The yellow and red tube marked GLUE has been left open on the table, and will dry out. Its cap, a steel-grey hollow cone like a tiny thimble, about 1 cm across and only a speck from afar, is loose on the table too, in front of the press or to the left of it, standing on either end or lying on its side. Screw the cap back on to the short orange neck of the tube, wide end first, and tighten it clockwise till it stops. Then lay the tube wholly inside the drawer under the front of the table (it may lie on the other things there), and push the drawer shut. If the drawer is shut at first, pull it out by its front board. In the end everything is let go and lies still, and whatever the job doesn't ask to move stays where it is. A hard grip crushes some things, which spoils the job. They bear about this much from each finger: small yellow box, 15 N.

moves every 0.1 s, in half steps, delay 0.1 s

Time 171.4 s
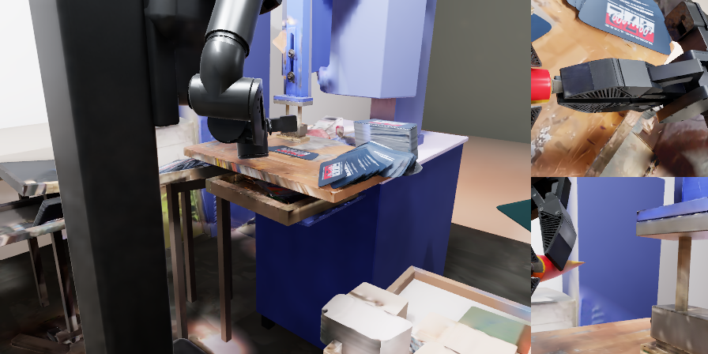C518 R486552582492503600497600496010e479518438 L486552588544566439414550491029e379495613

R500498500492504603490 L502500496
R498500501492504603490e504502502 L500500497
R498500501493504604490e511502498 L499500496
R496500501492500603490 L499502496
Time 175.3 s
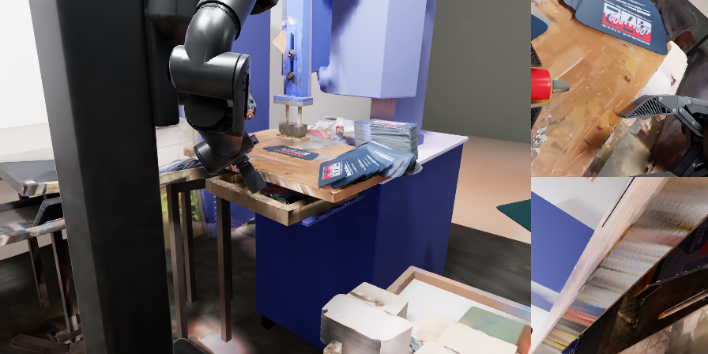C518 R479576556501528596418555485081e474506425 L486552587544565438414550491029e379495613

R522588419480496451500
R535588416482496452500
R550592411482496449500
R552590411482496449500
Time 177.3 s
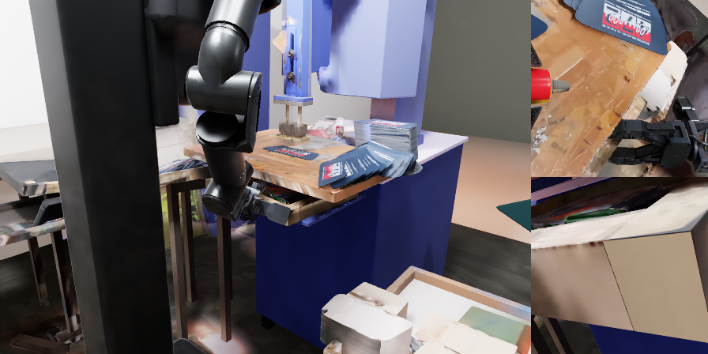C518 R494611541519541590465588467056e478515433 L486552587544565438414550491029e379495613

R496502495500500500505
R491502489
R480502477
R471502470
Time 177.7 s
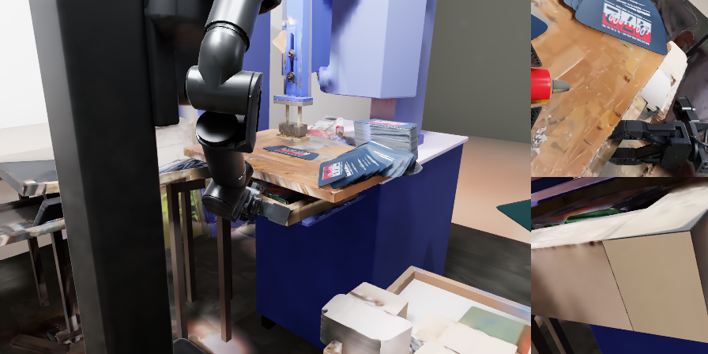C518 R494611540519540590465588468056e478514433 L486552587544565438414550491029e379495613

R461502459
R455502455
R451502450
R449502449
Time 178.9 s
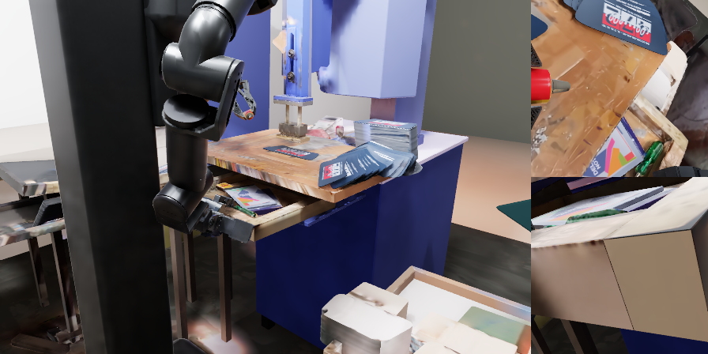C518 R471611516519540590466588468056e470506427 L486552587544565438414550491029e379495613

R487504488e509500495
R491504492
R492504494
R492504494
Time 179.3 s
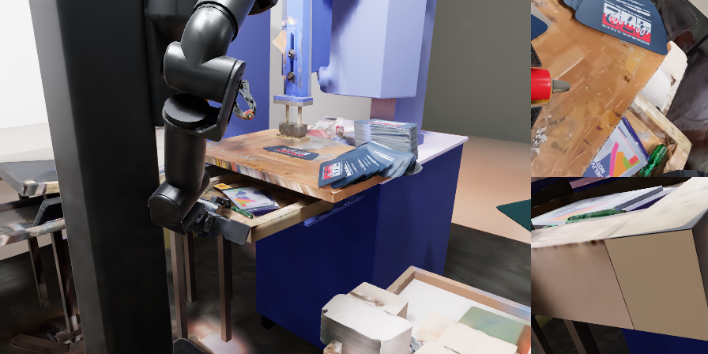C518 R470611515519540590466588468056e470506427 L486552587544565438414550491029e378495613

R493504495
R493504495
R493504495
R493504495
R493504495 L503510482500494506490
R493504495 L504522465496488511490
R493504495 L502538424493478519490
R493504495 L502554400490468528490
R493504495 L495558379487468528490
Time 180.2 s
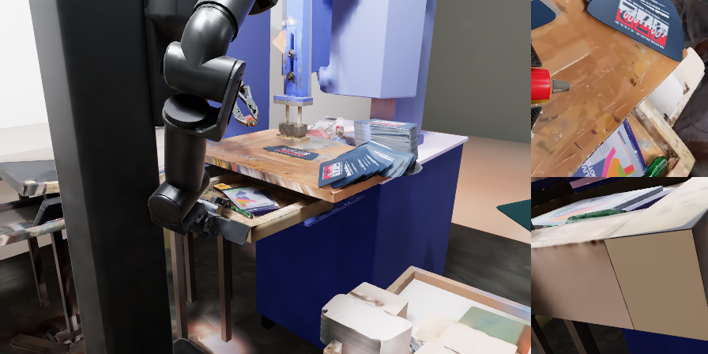C518 R470611515519540590466588468056e470506427 L488558580546569444411540477029e376497611

R493504495 L496558381490466525490
R493504495 L492558379492464521490
R493504495 L489556379490462516490
R493504495 L482560377492460515490
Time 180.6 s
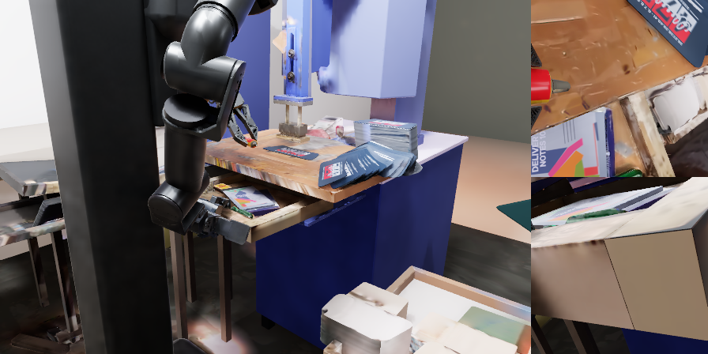C518 R470611515519540590466588468056e470506427 L488571560549575455417524451029e374505602

R493504495 L479560377493458514490e491574393
R493504495 L480568387491466511490e494564391
R493504495 L484578400489472509490
R493504495 L488582447497484508490
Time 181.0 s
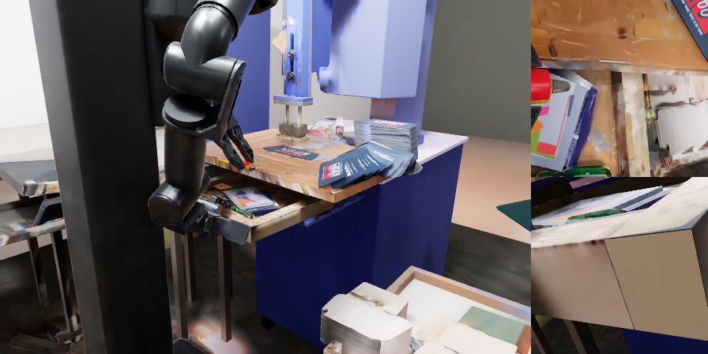C518 R470611515519540590466588468056e470506427 L486585541554578468432517428029e373516585

R493504495 L493574471495496504490
R493504495 L499556496
R493504495 L497540500
R493504495 L500516497
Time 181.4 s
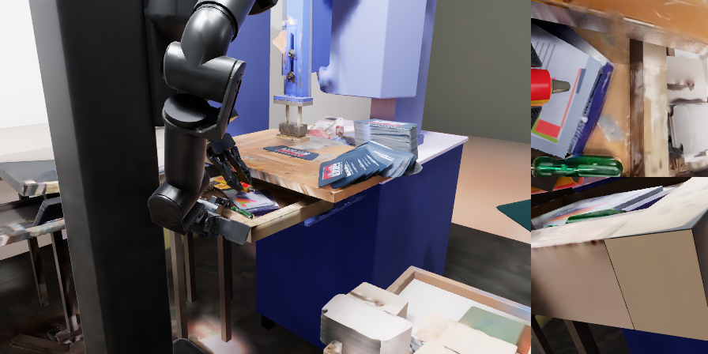C518 R470611515519540590466588468056e470506427 L485598536553579469435514425029e373520578

R493504495 L500506497
R493504495
R493504495
R493504495
R493504495
R493504495
R493504495
R493504495 L500504500
R493504495 L500508500
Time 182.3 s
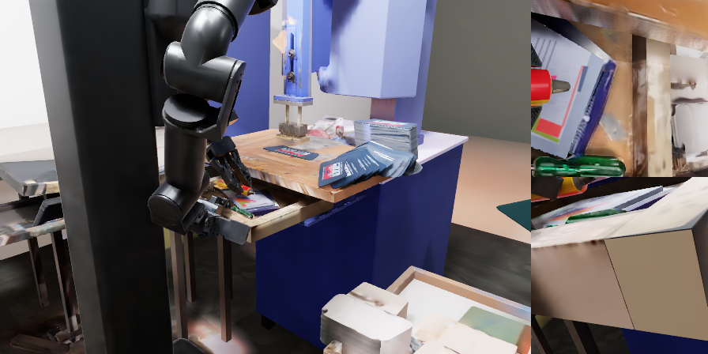C518 R470611515519540590466588468056e470506427 L485599536553579469435514425029e374520578

R493504495 L500512500
R493504495 L500508500
R493504495 L500508500
R493504495 L500508500
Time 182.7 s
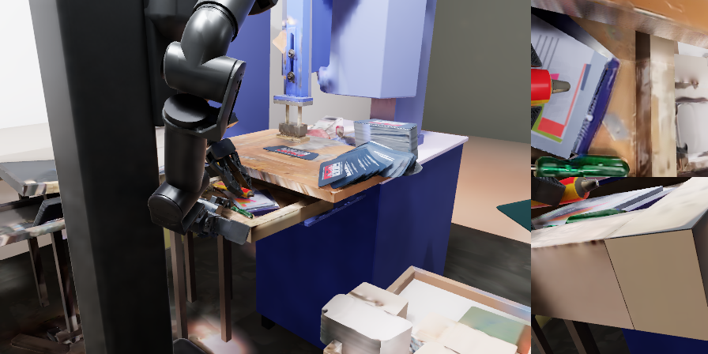C518 R470611515519540590466588468056e470506427 L485601536553579469435514425029e374520578

R493504495 L500510500
R493504495 L500508500
R493504495 L501508502
R493504495 L501508502
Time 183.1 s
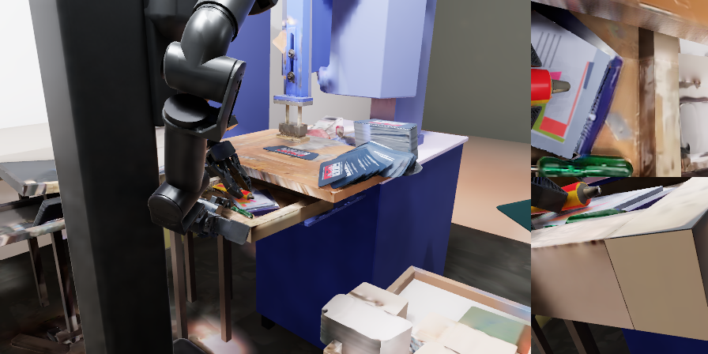C518 R470611515519540590466588468056e470506427 L484603536553579469435514425029e374521577

R493504495 L501510502
R493504495 L501508502
R493504495 L500500500
R493504495 L500500500
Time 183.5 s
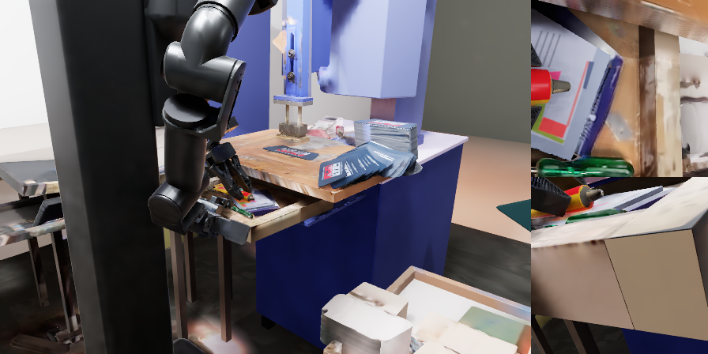C518 R470611515519540590466588468056e470506427 L485604535554578468435514425029e375521577

R493504495
R493504495
R493504495 L500500500500500500516
R493504495 L500500500500500500516
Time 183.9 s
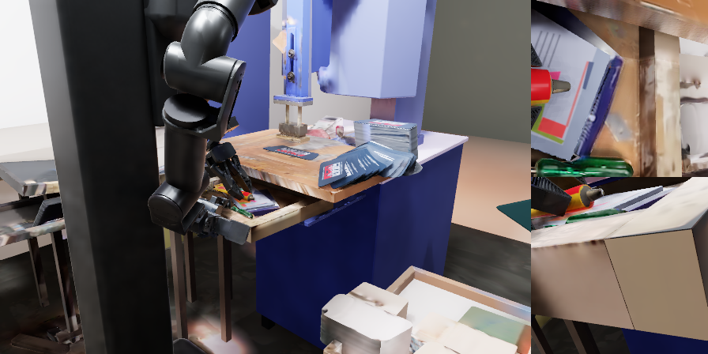C518 R470611515519540590466588468056e470506427 L485604535554578469435514425029e375521577

R493504495 L500500500500500500513
R493504495 L500500500500500500506
R493504495
R493504495
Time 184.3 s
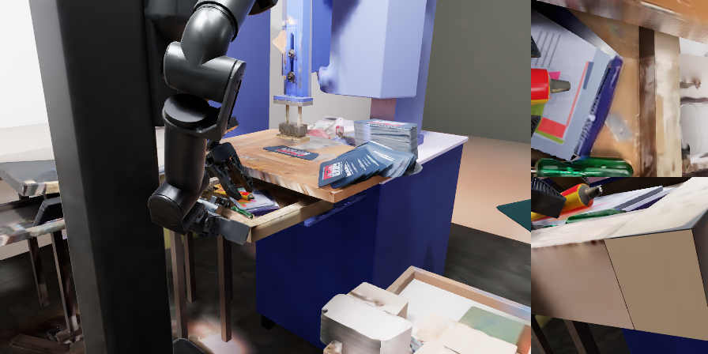C518 R470611515519540590466588468056e470506427 L485604535554578469435514425043e375521577

R493504495
R493504495
R493504495
R493504495
R493504495 L500488500
R493504495 L498476501
R499504498 L500454500
R503504503 L497442500
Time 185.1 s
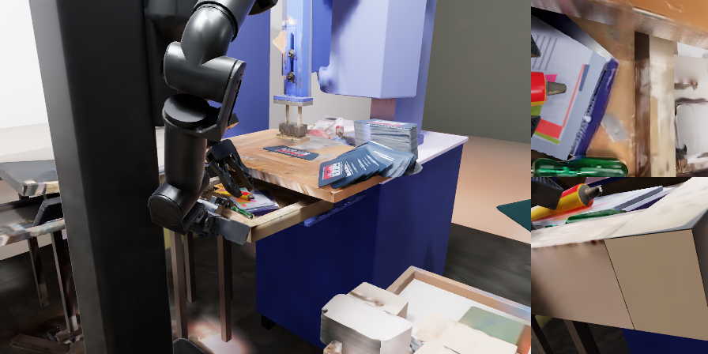C518 R470611515519540590466588468056e471506427 L485600536553579469435514425044e374520578

R515504517 L499436498
R527504527 L496440501
R537502539 L491446505
R544502544 L488452508
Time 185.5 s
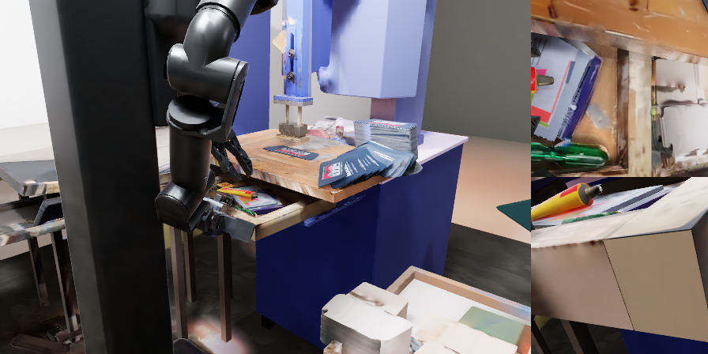C518 R473611519519540590465588468056e472507427 L484589536553579469436514425044e372519579

R547502547 L483460515
R548502548 L482464516
R548502548 L478468517
R548500548 L478468517
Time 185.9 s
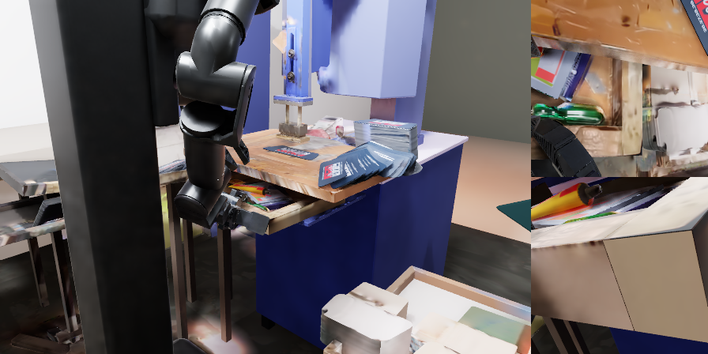C518 R482611528519540590465588468056e475510429 L482580539554578469436514425044e369515582

R547500547 L476468518
R547500547 L476468518
R541500541 L479474516
R535500533 L482480513
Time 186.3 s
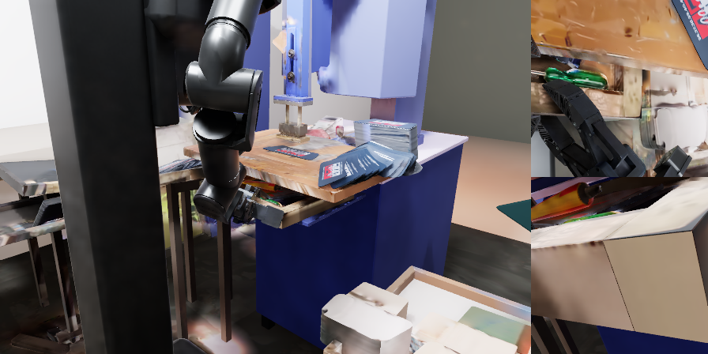C518 R491611537519541590465588467056e479513431 L478574542554578469436514425044e365511585

R523500523 L488486508
R516500515 L491490505e488492495
R509500508 L494496500e491496492
R507500505 L497498497
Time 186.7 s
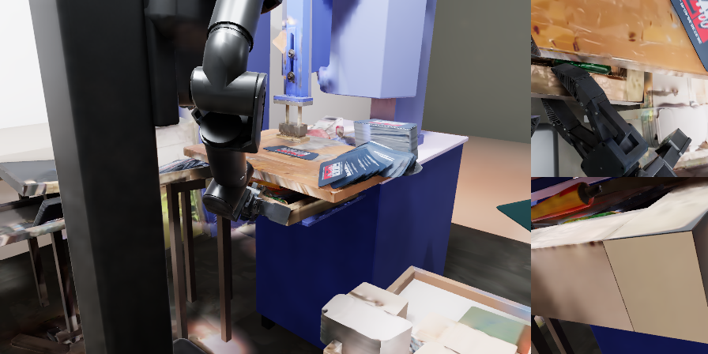C518 R494611541518541590465588467056e480515433 L476572544553579469435514425044e363509586

R507500505
R507500505
R507500505
R507500505
R507500505
R507500505
R507498505499500498526
R505498503499500498526
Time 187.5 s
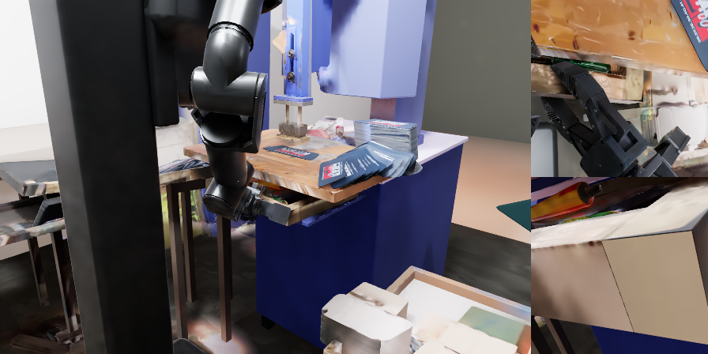C518 R495611541518541589465588467058e481515433 L476571544553578469435514425044e362509586

R506498500500500500520
R504502499500500500508
R498492480
R491482460
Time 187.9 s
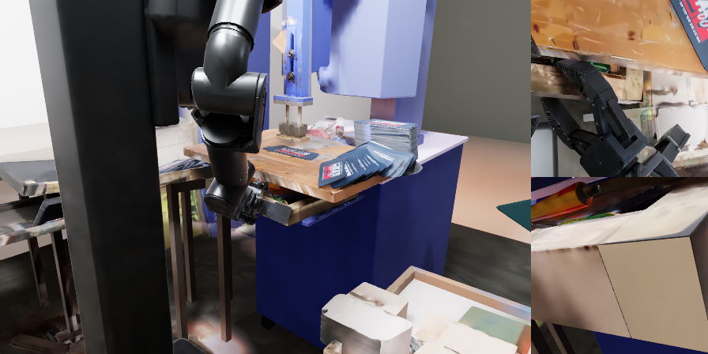C518 R495611541518541590465588467081e481514432 L476571544553578469435514425044e362509586

R484476439
R480476429
R484482442
R488490460
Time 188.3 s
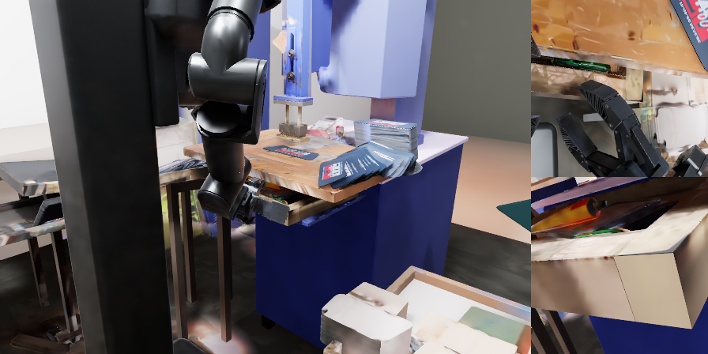C518 R493606531518540590465588468081e481509426 L476571544554578469435514425044e362509586

R495494483
R498498491
hold
hold
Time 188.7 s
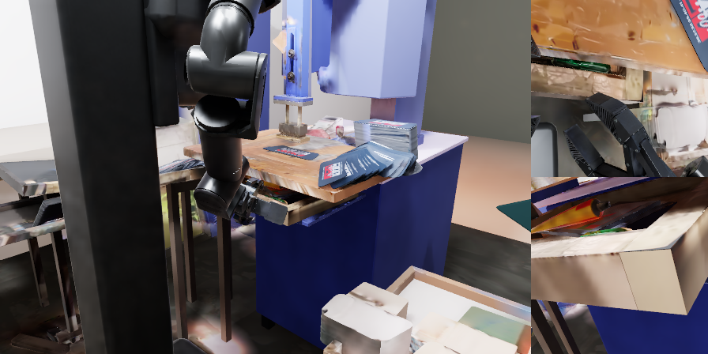C518 R492605528518541590465588467081e481506424 L476571544554578469435514425044e362509586

hold
hold
hold
hold
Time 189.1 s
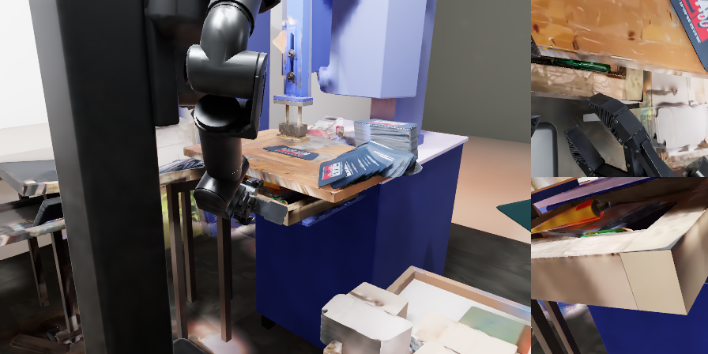C518 R492605527518541590465588467081e481506423 L476571544554578469435514425044e362509586

hold
hold
hold
hold
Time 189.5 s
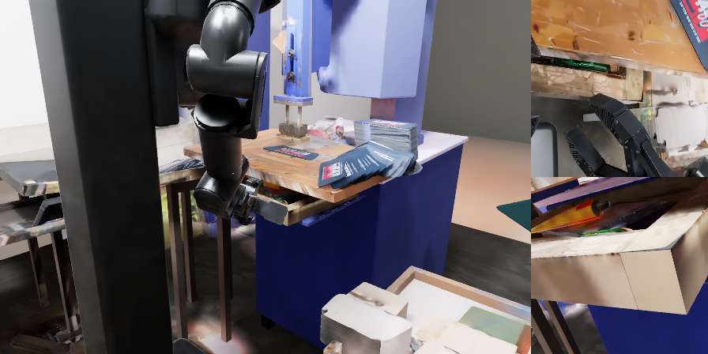C518 R492605527518541589465588467081e481506423 L476571544554578469435514425044e362509586

hold
hold
hold
hold
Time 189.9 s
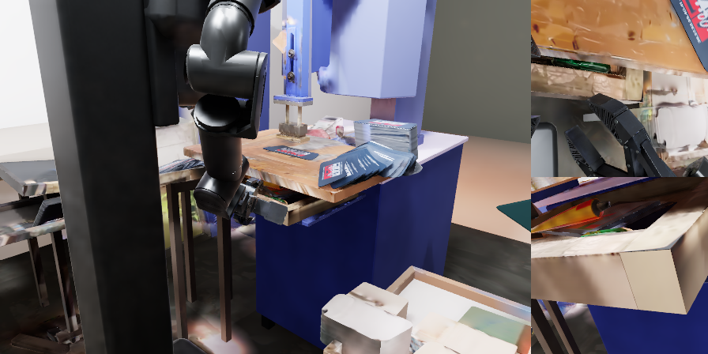C518 R492605527518541589465588467081e481506423 L476571544554578469435514425044e362509586

done
